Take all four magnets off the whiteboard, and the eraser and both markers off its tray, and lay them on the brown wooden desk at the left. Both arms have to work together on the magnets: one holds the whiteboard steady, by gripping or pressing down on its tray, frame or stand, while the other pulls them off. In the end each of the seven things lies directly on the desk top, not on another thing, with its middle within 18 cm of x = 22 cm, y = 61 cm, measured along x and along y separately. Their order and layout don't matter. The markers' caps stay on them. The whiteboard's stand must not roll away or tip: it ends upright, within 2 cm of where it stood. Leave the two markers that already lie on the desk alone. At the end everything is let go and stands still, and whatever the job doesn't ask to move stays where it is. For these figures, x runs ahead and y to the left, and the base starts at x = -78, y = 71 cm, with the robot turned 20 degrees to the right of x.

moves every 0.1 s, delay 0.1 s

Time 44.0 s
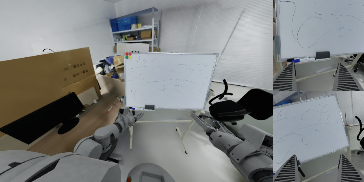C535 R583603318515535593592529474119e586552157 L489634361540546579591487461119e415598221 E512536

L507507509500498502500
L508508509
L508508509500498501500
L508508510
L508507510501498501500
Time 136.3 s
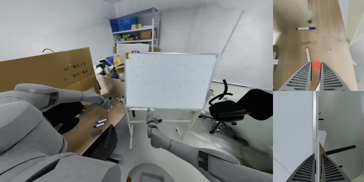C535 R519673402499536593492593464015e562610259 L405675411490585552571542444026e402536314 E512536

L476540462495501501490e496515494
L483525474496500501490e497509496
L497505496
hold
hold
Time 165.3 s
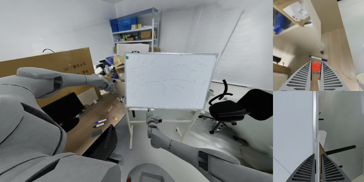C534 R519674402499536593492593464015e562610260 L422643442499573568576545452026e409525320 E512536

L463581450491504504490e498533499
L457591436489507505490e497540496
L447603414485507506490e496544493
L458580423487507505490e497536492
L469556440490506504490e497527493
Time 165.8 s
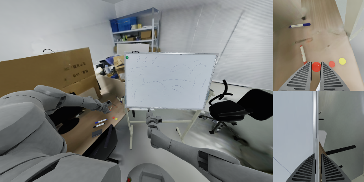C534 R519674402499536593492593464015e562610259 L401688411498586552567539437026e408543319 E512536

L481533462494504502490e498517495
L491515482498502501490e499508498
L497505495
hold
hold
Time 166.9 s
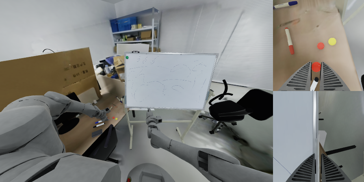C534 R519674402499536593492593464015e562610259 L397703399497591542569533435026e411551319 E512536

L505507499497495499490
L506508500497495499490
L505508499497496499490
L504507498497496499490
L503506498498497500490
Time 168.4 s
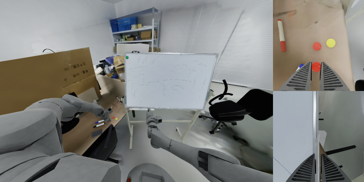C534 R519674402499536593492593464015e562610259 L400711399494593536576527441026e421560323 E512536

L503506501
L503503501
L503501500
L503500500
L502500501
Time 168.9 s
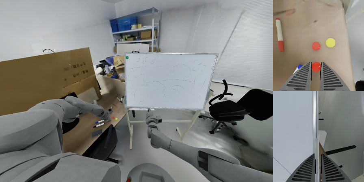C534 R519674402499536593492593464015e562610260 L400712399494593535576527441026e422562323 E512536

hold
hold
hold
hold
L501501500500499500514
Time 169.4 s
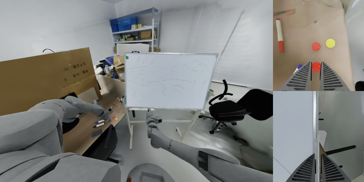C534 R519674402499536593492593464015e562610260 L400712399495593536577527442026e422562323 E512536

L501500500500499500509
L499500499500500501506
L498500499
L498500499
L498500499
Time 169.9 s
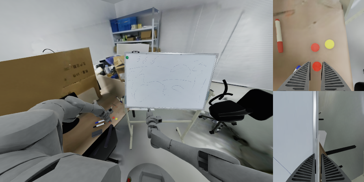C534 R519674402499536593492593464015e562610259 L401712399495593536577527442034e422561323 E512536

L499487498
L500475496
L505460503
L510452509502502500500
L515446516504503501500
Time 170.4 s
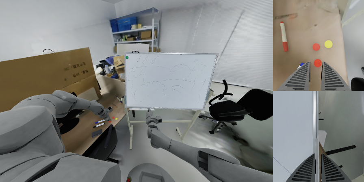C535 R519674402499536593492593464015e562610259 L402702398494593535576527441034e415550322 E512536

L517444518504503502500
L519443519504503501500
L519443519504504501500
L518443518504504502500
L519443518504503502500
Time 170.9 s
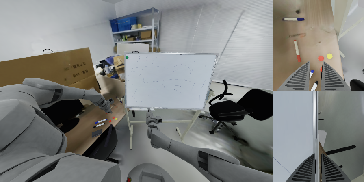C535 R519674402499536593492593464015e562610259 L411676405494591541572532439034e406532318 E512536

L519444518504503502500
L519443518504504501500
L520443519505504501500
L521443519506503501500
L522444519506503501500
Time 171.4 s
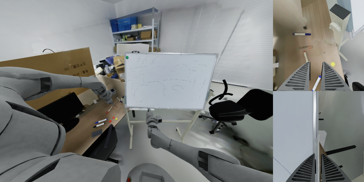C535 R519674402499536593492593464015e562610259 L420649412494588546568538437034e403519314 E512536

L522445518506503501500
L523445518507503500500
L525446517507502500500
L525447517507502500500
L526447517508502500500
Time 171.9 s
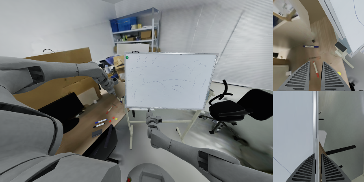C534 R519674402499536593492593464015e562610259 L431622421495583556565546439034e402510311 E512536

L526447517509502500500
L527448517509502500500
L527449517509502500500
L528449517510502499500
L529450517510502499500
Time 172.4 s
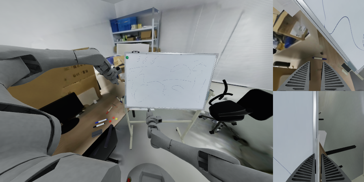C534 R519674402499536593492593464015e562610259 L444594431497571570563556446034e404502309 E512536

L529451517511501499500e509485501
L530451518511501499500
L532449519512502498500
L532448519512502498500
L531450518512501498500
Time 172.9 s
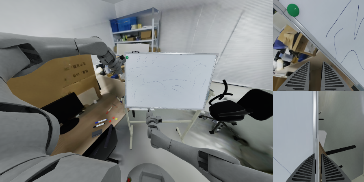C534 R519674402499536593492593464015e562610259 L456572439498558581563564456034e408497310 E512536

L532449518512501498500
L531450518512501498500
L531450518512501498500
L531451518511501498500
L520472510506501499500
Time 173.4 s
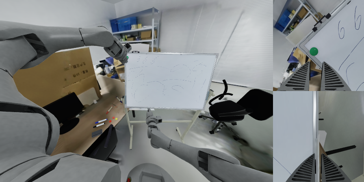C534 R519674402499536593492593464015e562610260 L470546448500540592565570469034e414492312 E512536

L509492503
L503499501
L502500501
L502500500
L502500500
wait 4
L501503505
L501506510
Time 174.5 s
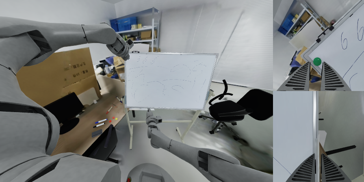C534 R519674402499536593492593464015e562610260 L473542450501537593565570471034e417491313 E512536

L500504508
L500504509
L500505512
L499506512
L499506511
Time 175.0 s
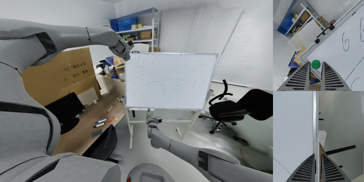C534 R519674402499536593492593464015e562610260 L474544454501537593565570471034e419492315 E512536

L498503507
L498501503
L498500502501500501492
L498500501501500501492
L498500501501500500484
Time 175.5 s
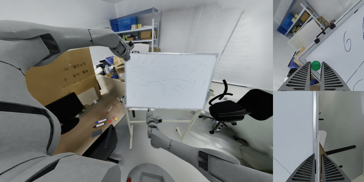C534 R519674402499536593492593464015e562610260 L474545457501537593565570471028e421493316 E512536

L499500501500500500484
L499500500500500500485
L499500500500500500492
L499500500500500501492
L499498497500500501492
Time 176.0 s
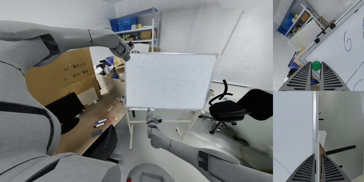C534 R519674402499536593492593464015e562610260 L474545457502537593565570471026e420493316 E512536

L499497494
L499490485
L499485479
L493475476
L486471474
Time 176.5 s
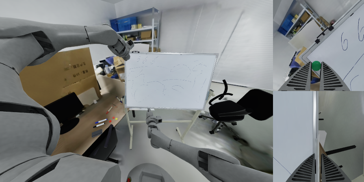C534 R519674402499536593492593464015e562610260 L474542451501537593564571471026e417491313 E512536

L478465473
L474463474
L472463474
L472463473
L482475484
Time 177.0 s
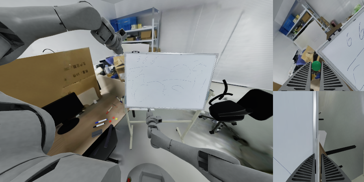C534 R519674402499536593492593464015e562610260 L463527438502537593564571470026e407488302 E512536

L492487495
L498497499
L499498499
L499498499
L499498499
L499498499
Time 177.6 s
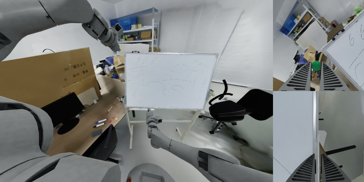C534 R519674402499536593492593464015e562610260 L460523435501537593565571471026e403488298 E512536

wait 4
L498512504499500499490e499504503
L492545514494499497490e500512510
L482595525488498494490e501523521
L469640527483496493490e501535528
L456673517480496493490e500547530
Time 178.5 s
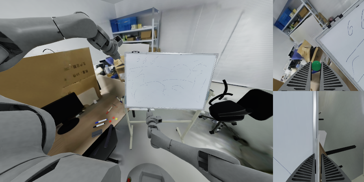C534 R519674402499536593492593464015e562610260 L454546442502546589568564465026e403494302 E512536

L470614506487497496490e499532518
L461626490486497498490e499536516
L444670472483499499490e497551517
L454633470485499500490e497539511
L454623453486500500490e497539506
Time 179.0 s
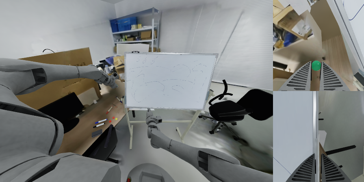C534 R518674402499536593492593464015e562610260 L430625437500571571572548451026e402516312 E512536

L439649426483503502490e495550504
L450614436486501503490e496537501
L457591432487502502490e496533498
L452597414485505502490e495536495
L462571432488503502490e496526495
